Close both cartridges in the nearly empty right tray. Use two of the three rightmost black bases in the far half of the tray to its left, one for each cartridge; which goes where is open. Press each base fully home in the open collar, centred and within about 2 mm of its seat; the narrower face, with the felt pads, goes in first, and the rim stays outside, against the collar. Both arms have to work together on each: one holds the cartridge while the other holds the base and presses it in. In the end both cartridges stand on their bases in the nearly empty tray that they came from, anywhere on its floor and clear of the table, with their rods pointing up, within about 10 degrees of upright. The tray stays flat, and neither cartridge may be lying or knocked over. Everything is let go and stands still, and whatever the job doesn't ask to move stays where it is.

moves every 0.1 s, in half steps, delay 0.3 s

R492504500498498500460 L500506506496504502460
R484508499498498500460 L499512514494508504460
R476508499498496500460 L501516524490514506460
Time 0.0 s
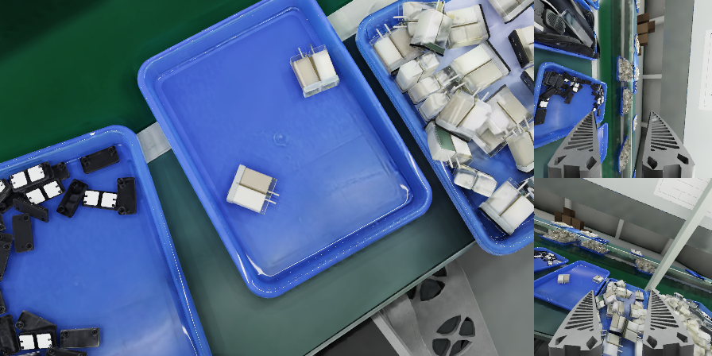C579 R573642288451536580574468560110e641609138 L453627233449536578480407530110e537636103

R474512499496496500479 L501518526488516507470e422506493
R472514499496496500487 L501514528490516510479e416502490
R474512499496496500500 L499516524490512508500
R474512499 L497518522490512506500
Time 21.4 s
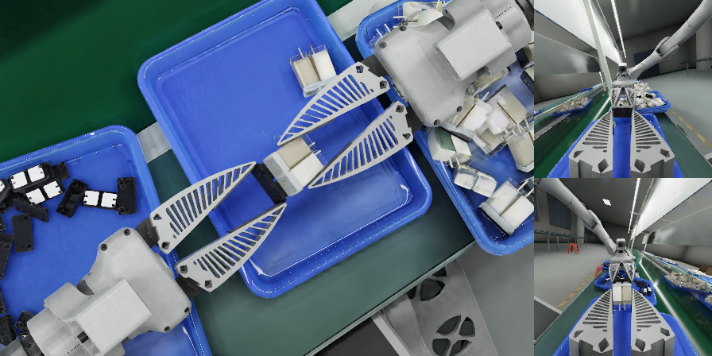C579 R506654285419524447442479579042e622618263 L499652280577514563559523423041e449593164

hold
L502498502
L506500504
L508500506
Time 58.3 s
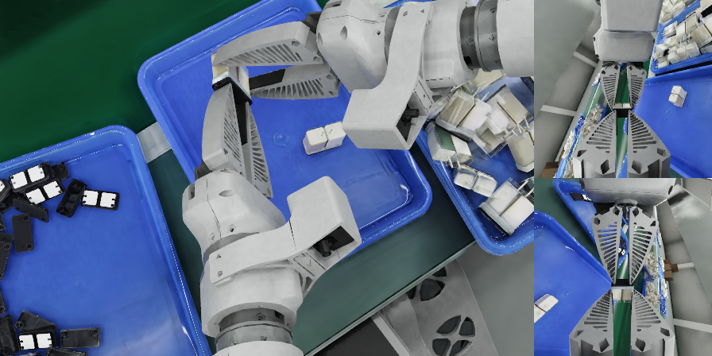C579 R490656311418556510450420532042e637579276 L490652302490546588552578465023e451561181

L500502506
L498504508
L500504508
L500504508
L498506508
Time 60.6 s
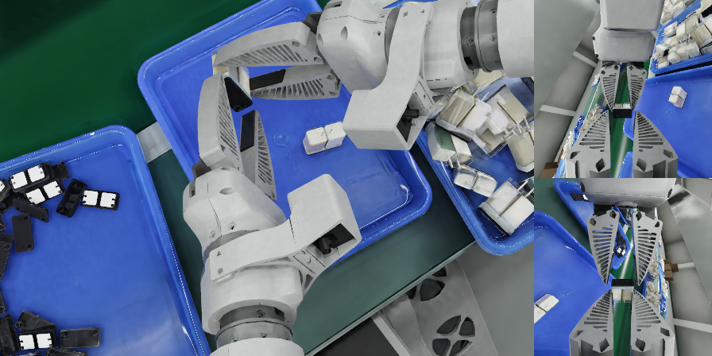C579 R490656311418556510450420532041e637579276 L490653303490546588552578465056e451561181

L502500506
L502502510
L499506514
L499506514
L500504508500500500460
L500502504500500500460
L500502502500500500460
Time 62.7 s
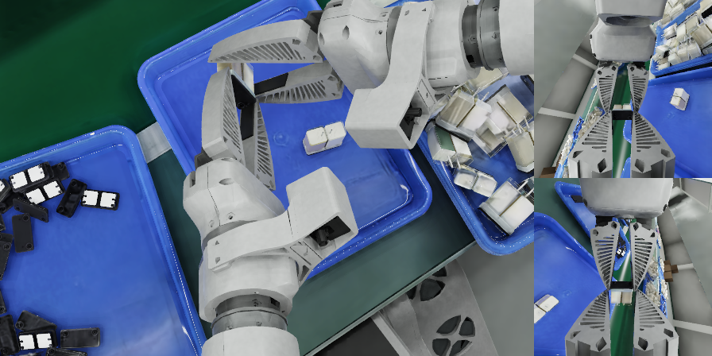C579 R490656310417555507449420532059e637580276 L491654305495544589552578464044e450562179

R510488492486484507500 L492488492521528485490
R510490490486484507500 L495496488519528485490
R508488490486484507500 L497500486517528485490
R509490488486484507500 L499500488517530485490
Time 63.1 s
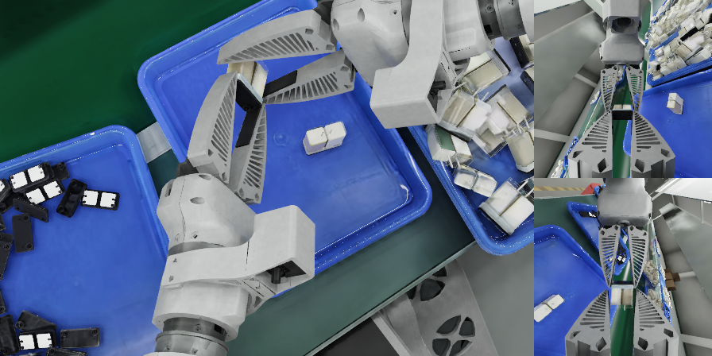C579 R493654309415551492449421535059e634582277 L493651303522529593551578464043e446567170

R509490488486486507500 L503500488517530485490
R511490486486486507500 L509502486517530485490
R511490486486484507500 L511502486517532485490
R507494488490486508500 L510504490513526487490
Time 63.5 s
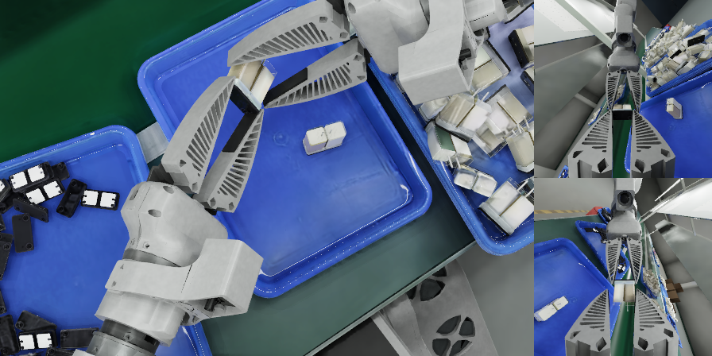C579 R495652307414546479450422537059e628586278 L493650302541516590551578463043e448575172

R505500488492490506500 L510508490508518490490e542570546
R500500492496496502500 L510508494504510496490e523542521
R498502496 L506510494
R498500502500500500460e498510498 L502504498
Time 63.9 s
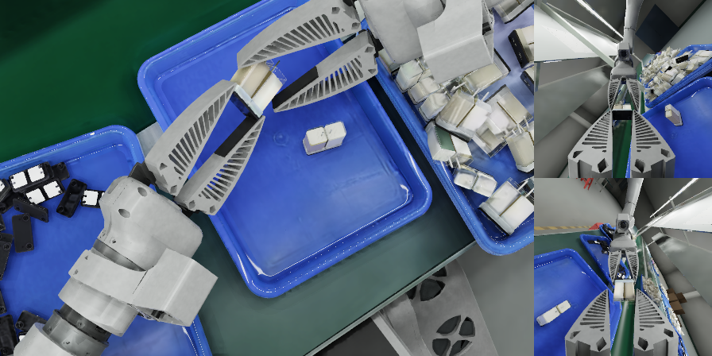C579 R497650305414539468450423539059e619593277 L494649300558503582550578462043e453586181

R500500506500500500460e496510496
R502504504500502500460
R500502504500502500460
R500500504500502500460
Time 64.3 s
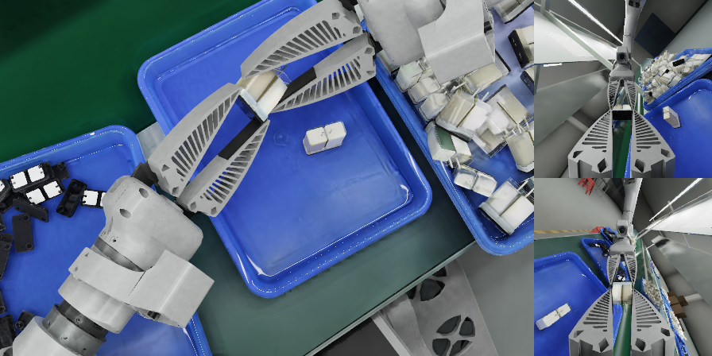C579 R497650304414539467450422538043e618595277 L495649300558503581550578461043e455589182

R500500504 L498498500500500498525
R500500504 L500498500500500498525
R500500504 L500498502500498500523
L500500502500498500505
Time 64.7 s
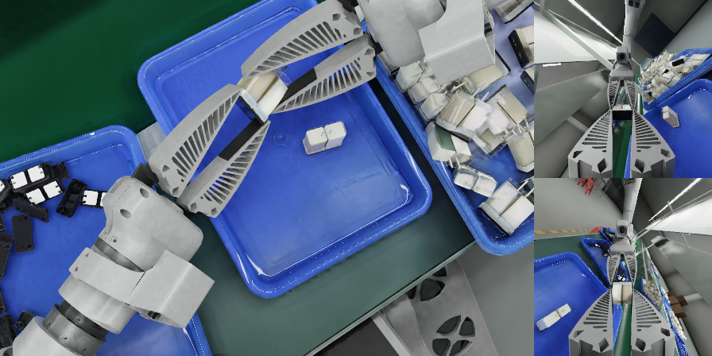C579 R497650304414539467450423539043e618595277 L495650300559503581550577461053e455589182

L496500502
hold
hold
L494500490
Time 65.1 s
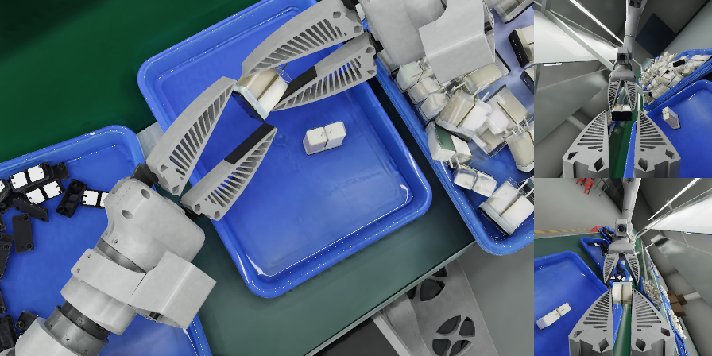C579 R497650304414539468450422539043e618595277 L494650300558503581550577462066e455589182

L489500481
R500500500502500498490 L485498477
R500502500504500496490 L485500475
R500502500504500496490e512494501 L483500473
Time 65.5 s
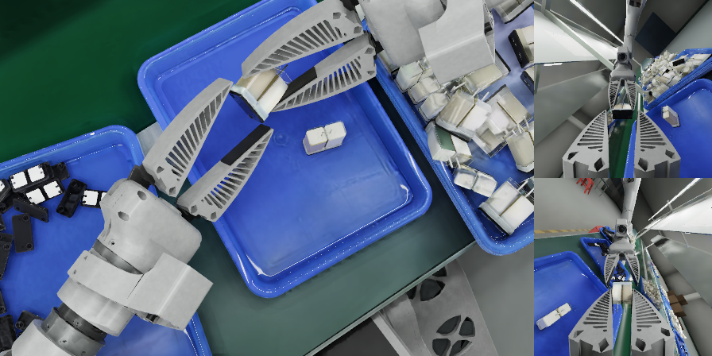C579 R497650304414539468450422539043e619594277 L493649298558503581550577462066e454589181

R502504498506500496490e512496501 L481500473
R502506496 L485500477
R500506496506500494490 L485500477
R496504496512500493490 L485502475
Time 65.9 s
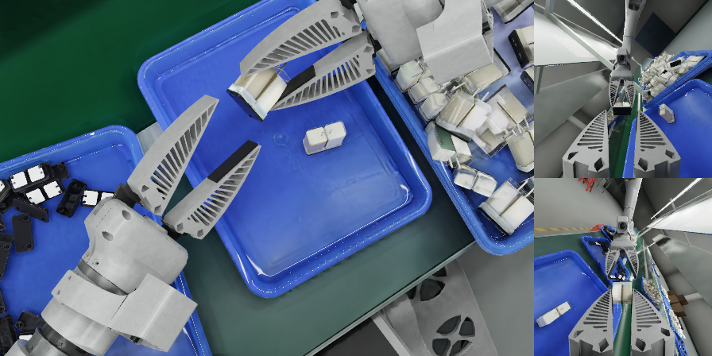C579 R497651304415542469448422536043e620593277 L490649294558502581550577462066e453589178

R496500496514500493490 L483500473
R500502496514500491490 L483500473
R500502498510500492490 L487502477
R500506496519500487490 L487504479e495510480
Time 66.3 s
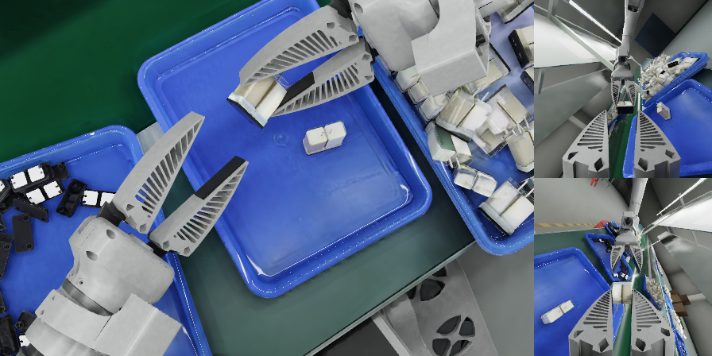C579 R497652303417547471445423531043e624590278 L487649290558502581550578462066e451588175

R503516488529498479490 L485504477e495510478
R497506488533498479490 L491510480
R496504490533500479490 L496508490
R498508490533500479490 L500502496
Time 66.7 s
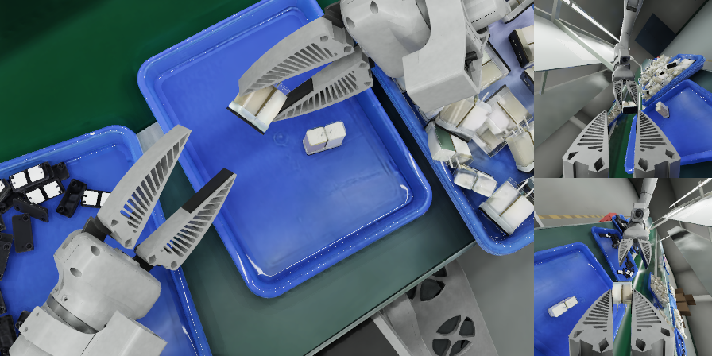C579 R497655301423561479436426519043e629583278 L484648285558502582551578462066e450588172

R496506490533500479490 L502502496
R497508488533500479490 L502502498
R495506486535498480490e490488506
R495506484535498480490e480492507
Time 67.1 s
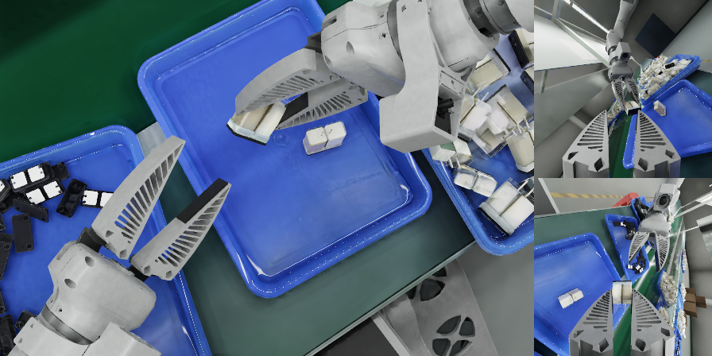C579 R497658299433574492426433505043e632577279 L483649285558502582551577462066e450589171

R493506482531498481490
R495508482531498479490
R495508484533498479490
R491504482533498481490
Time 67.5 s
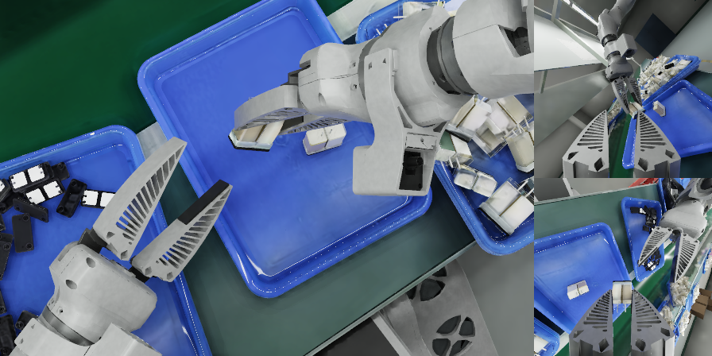C579 R497661297445583509417446491043e627574280 L484649284558503581550577462066e450589171

R491504480533498481490
R491506480533496479490
R491506478533496479490
R489510481529496483490e412494494
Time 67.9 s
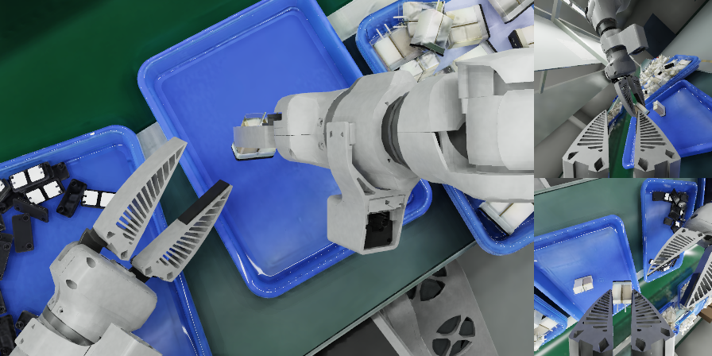C579 R497664295458586529409463481043e615571282 L484649285558503581550577462066e450589171

R489516481525496485490 Le500508494
R493516488518498491490 Le500510492
R495518488514498495490 L498506496
R496522492510498494490e452482488
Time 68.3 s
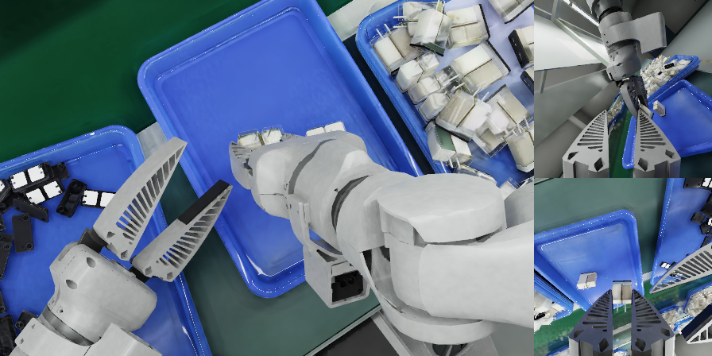C579 R496667293470584545406481473043e600569281 L484648285558502581550578462066e450589171

R498524490508498494490e451478486 L500494502
R494516490508498494490 L498486506
R495518488508498496490 L500484506
R497518484504496496490 L502480506
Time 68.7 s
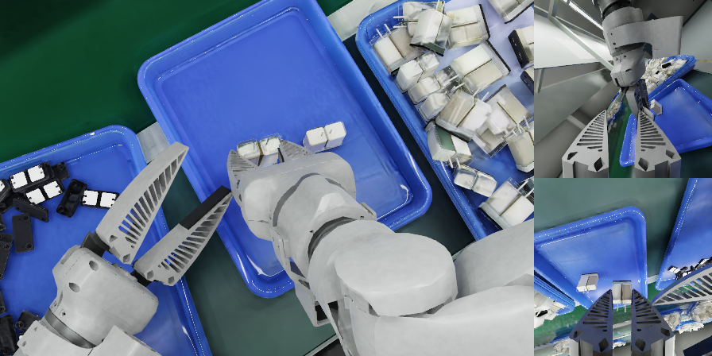C579 R496671293474581552405488473043e590569279 L484651284558504581549577460068e450590170

R499520482502496496490e470484489 L504476506504502496500
R499522482502496496490e469480487 L506472508506502496500
R499516484504494496490 L506464510508500494500
R499516484504494496490 L506460510508500492500
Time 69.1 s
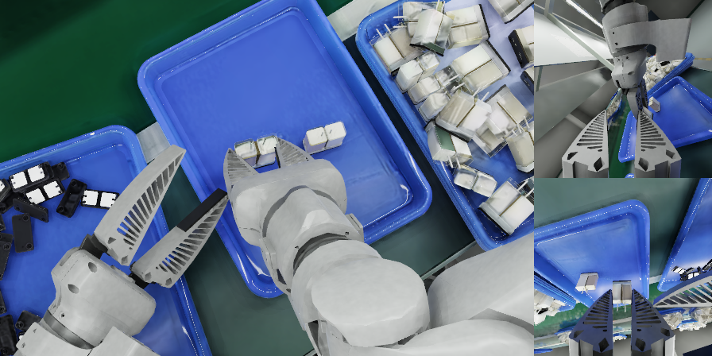C579 R496674293477579556404491473043e584568277 L483654283558507581548578459069e450590170

R499518484 L505456512508500492500
R499518482502496498490e477492487 L505452512508500492500
R501520482e475488487 L507452512508500492500
R499518482500494496490 L507448514508500490500
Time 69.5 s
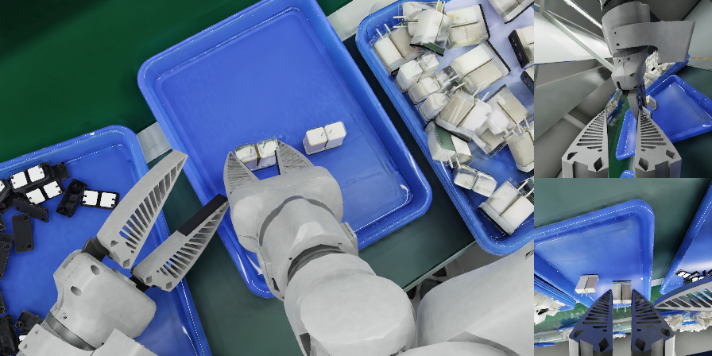C579 R496676294478577559404494473043e579566275 L483656283558508581547578458069e450591170

R500500500500500500490 L500500500500500500500
R500500500500500500490 L500500500500500500500
R494482502 L506502498
R496482502
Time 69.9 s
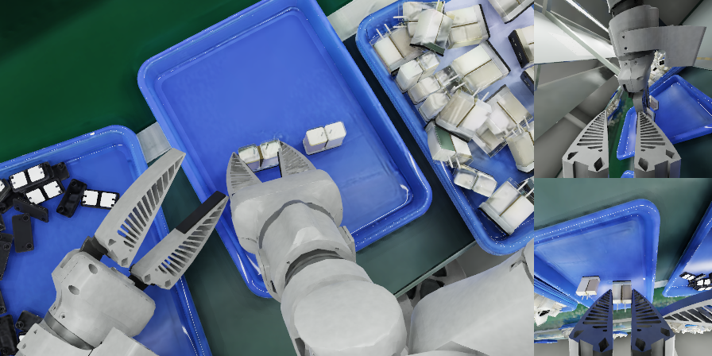C579 R497678293481578560404497474043e577566274 L482654283557506582549577460067e450591171

R496488498 L500504498
R496494496 L500506498
R496496494 L498506498
R498496494 L500504500
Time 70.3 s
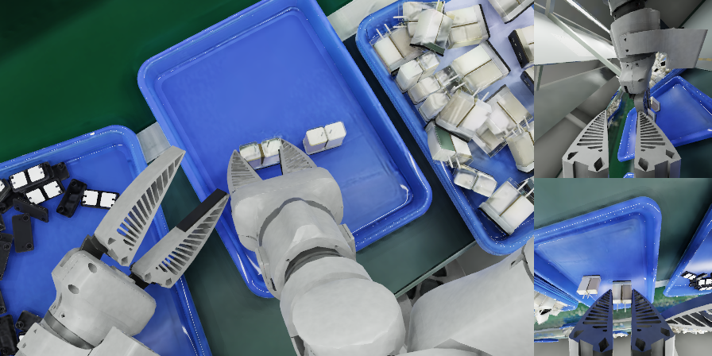C579 R497677294481577560404496474043e577566274 L483654283557506582549577460067e450590171

R498496496 L500504498
R498496500
R496498500
R498498500
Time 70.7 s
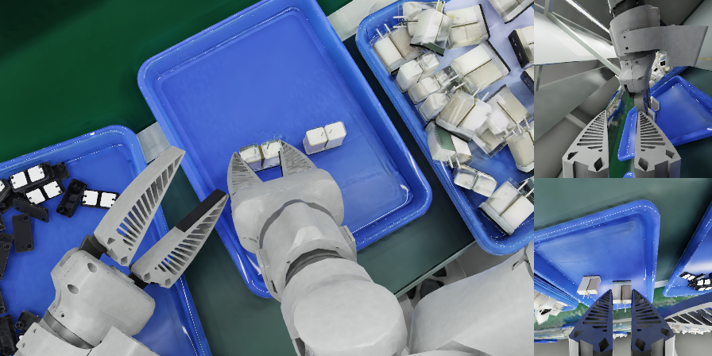C579 R497676294481578560404496473043e577566274 L482654283558506582549577460067e450590170

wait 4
L494498492
L489496485
L485492479
Re488482493 L485490475
Re486478491 L483488477
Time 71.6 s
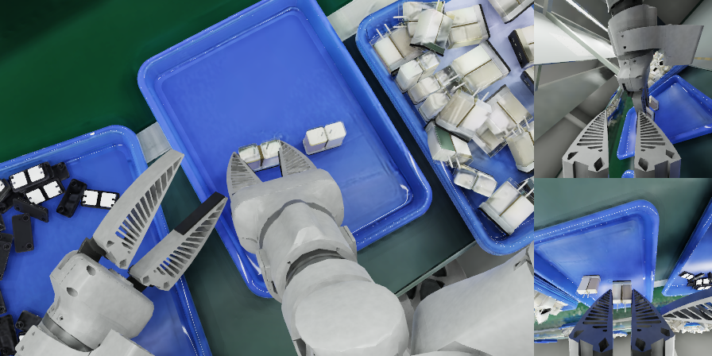C579 R497676294480578560404496473043e577565274 L481655282557507582548577459067e450590169

R504500504 L487486481
R504504500 L487488483
R504506500 L487486485
R502508498 L487486487
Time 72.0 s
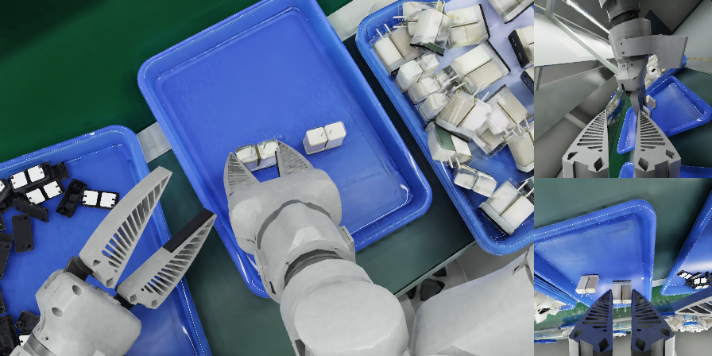C579 R496675293479577560404495473043e576563273 L479654277558507581548577459067e449589167

R502508498e486486491 L486488489
R504506498e484484489 L486488489
R496498502502498500490 L488488489
L492490494e497502486
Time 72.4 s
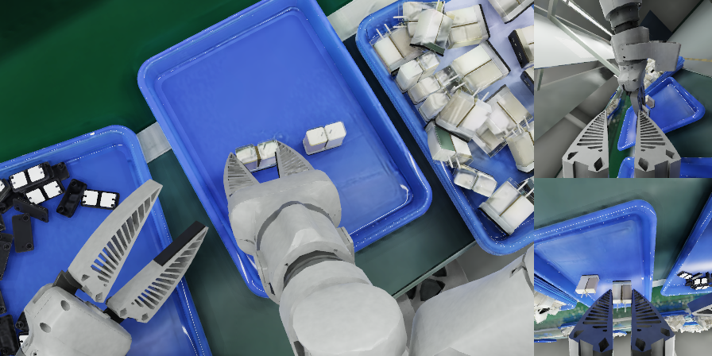C579 R497677293480578560404496473043e575563272 L477653274558507581548577459067e448589165

R500504500 L492490496e499504488
R500506498502500498490 L496500490
R500508498 L494496490
R502510496 L492492492
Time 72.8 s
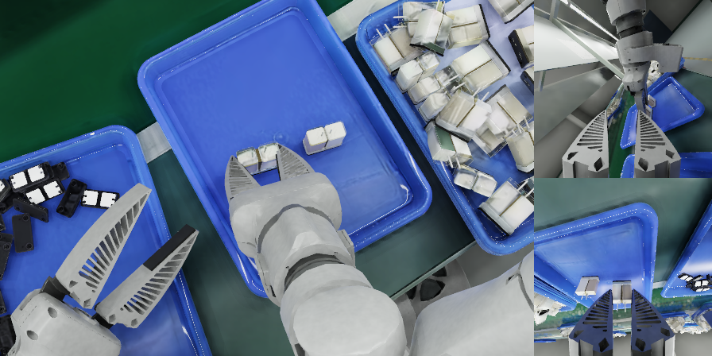C579 R496677293480577560404496472043e574562271 L475652273558507581548578459067e448589163

R504510496502500498490 L494492492
R504508498 L496494494
R502508498 L498496498
R500508498502498498490
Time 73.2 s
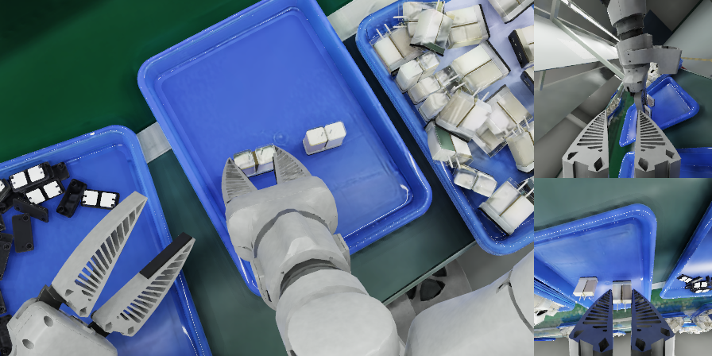C579 R496678292480577561404497472043e572563271 L474652271557507582548577459067e447589162

R500510496e484496489 L502496500
R498510496e482496489 L502496500
R496504498 L500496500
R498504500502498500490 L500496500
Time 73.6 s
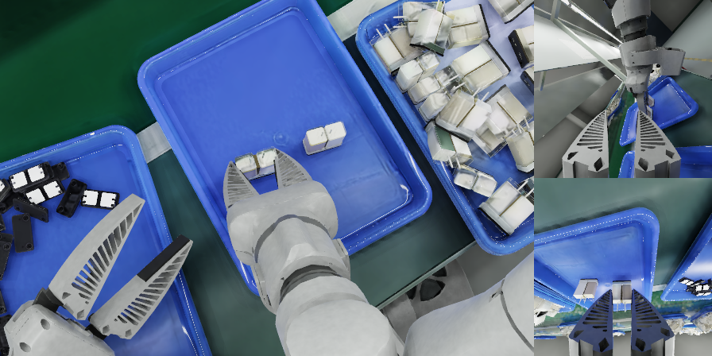C579 R496680291480576561404499471043e571563270 L474652271557507582548577459067e447589162

R500506498
R498506498
R498504498
hold
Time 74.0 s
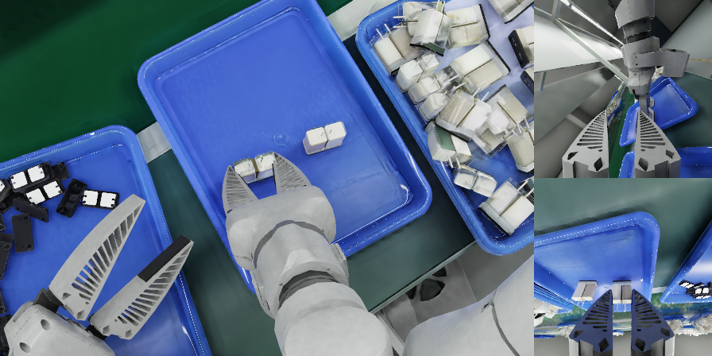C579 R495680291480576562405499470043e569563269 L474651271558507581548577459067e447589162

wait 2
R500506500
R500510500
R500512500
R500510500
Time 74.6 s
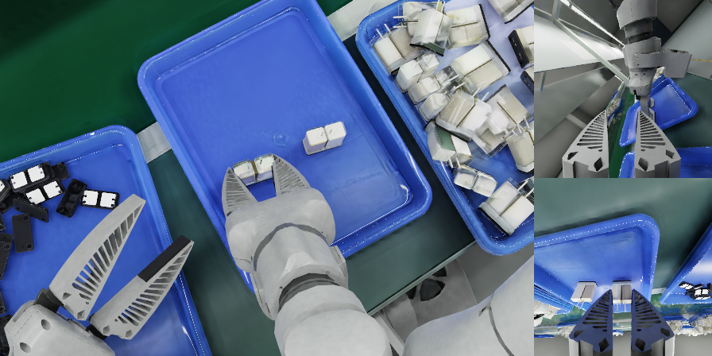C579 R495681290479576562405499470043e569564268 L474651271558507581548577459067e447589162

R500508500
R500508500
R500508500
R500508500
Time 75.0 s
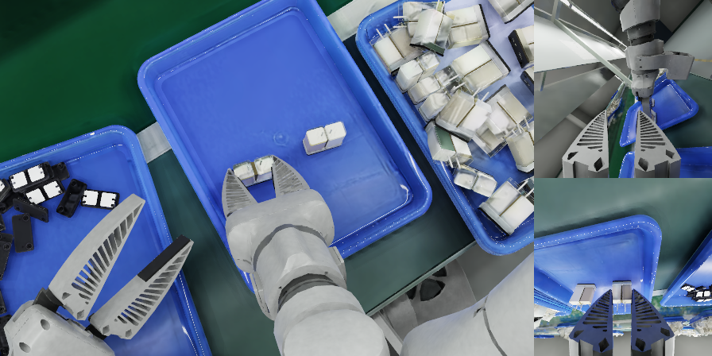C579 R495683290480576562405499470043e569565268 L474651271558507581549577459067e447589162

R500500500
hold
hold
hold
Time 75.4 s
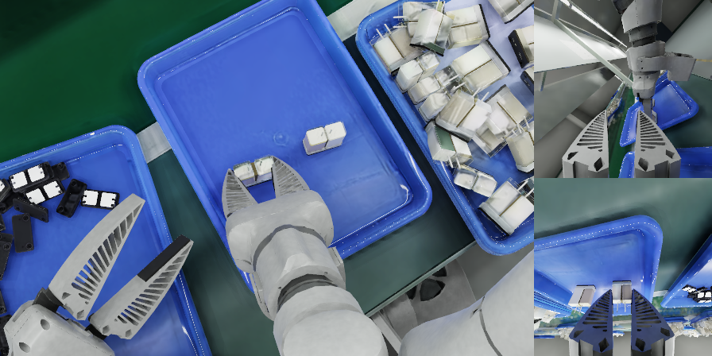C579 R495683291480576562405499470043e568565268 L474651271558507581549577459067e447589162

R500500498500500500525
R500500498500500500525
R500500500500500500523
R500500500500500500505
hold
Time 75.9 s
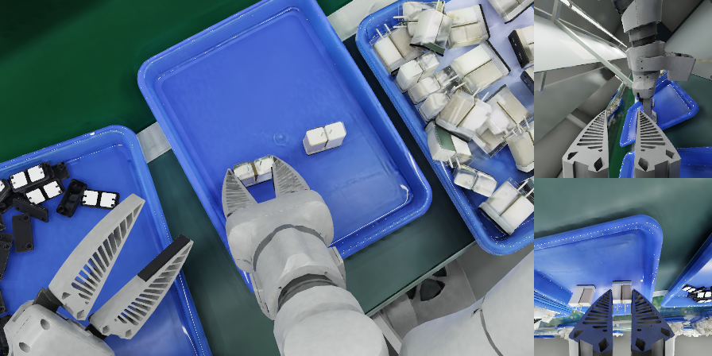C579 R495683291480576562405499470062e568565268 L474651271558507581549577459067e447589162

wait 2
R502488494
R505478488
R507456480
R507442472
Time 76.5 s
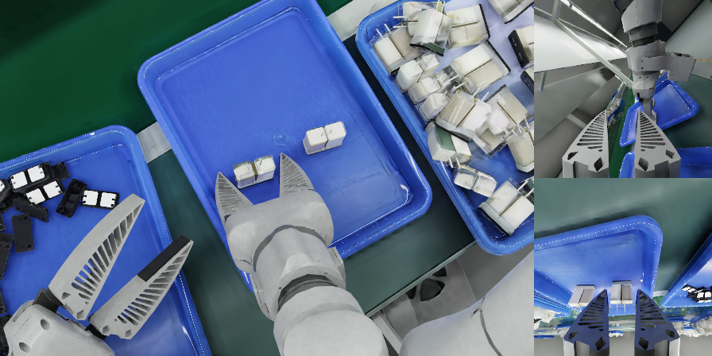C579 R495682290480576562405499470065e568563268 L474651271558507581549577459067e447589162

R507422472
R507410474
R505420484
R502436490
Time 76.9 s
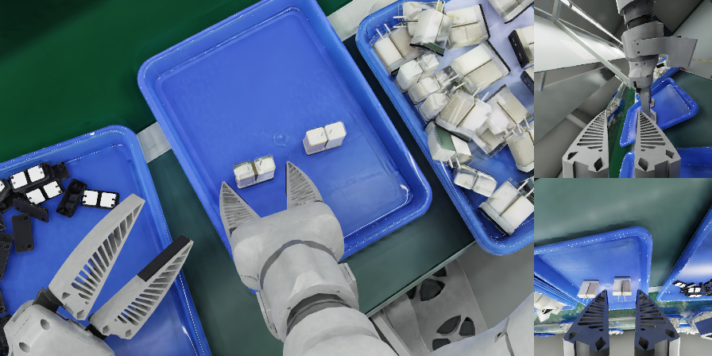C579 R498671284480576562405499470065e569556268 L474651271558507581549577459067e447589162

R502464494e498462490
R498486498e494476490
R496494502
hold
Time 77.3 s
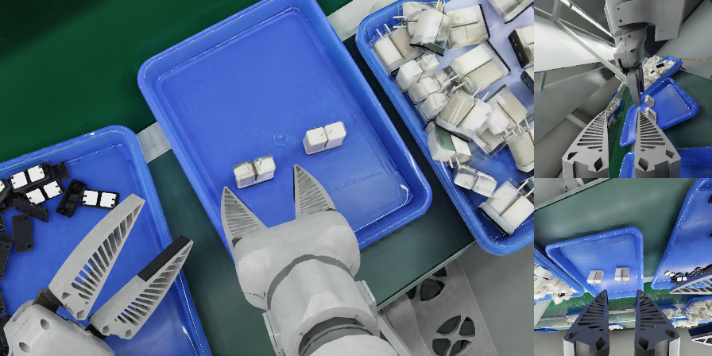C579 R499661282480576562404499471065e570548267 L474651271558507581549577459067e447589162

hold
hold
hold
hold
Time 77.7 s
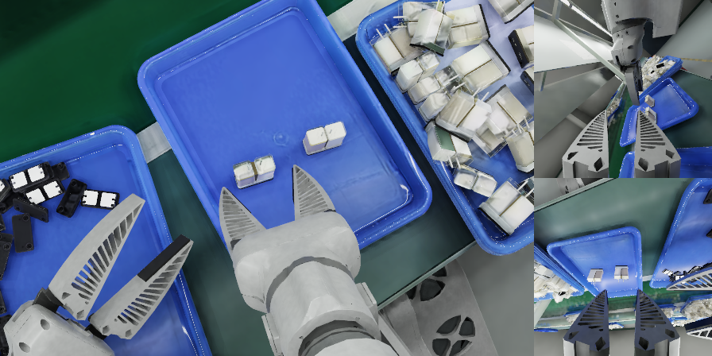C579 R498660282479576562405499470065e570546266 L474651271558507581549577459067e447589162

hold
hold
hold
hold
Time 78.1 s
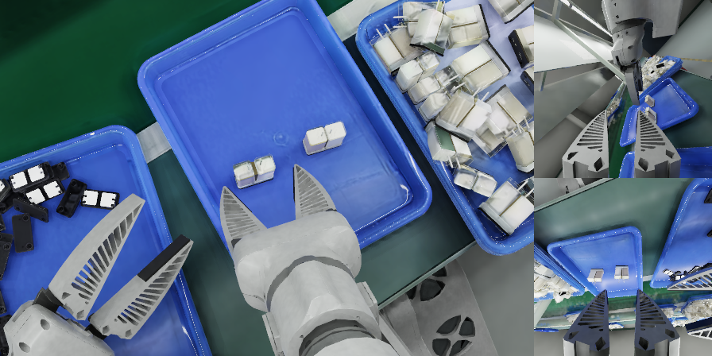C579 R498660282480576562405499470065e570546266 L474651271558507581549577459067e447589162

hold
hold
hold
hold
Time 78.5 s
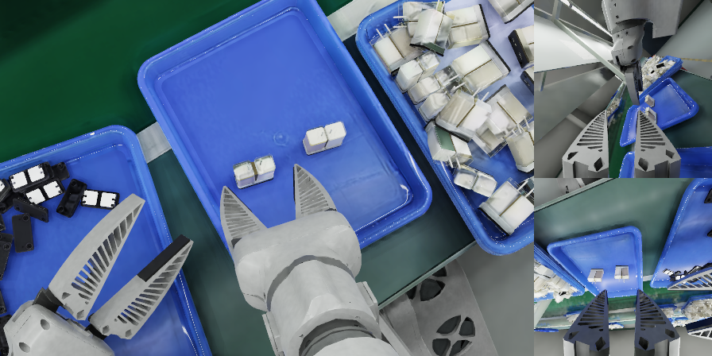C579 R498660282480576562405499470065e570546266 L474651271558507581549577459067e447589162

hold
hold
hold
hold
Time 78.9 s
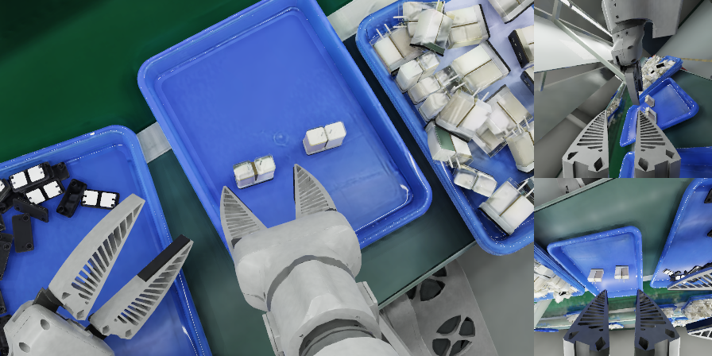C579 R498660282480576562405499470065e570546266 L474651271558507581549577459067e447589162

done
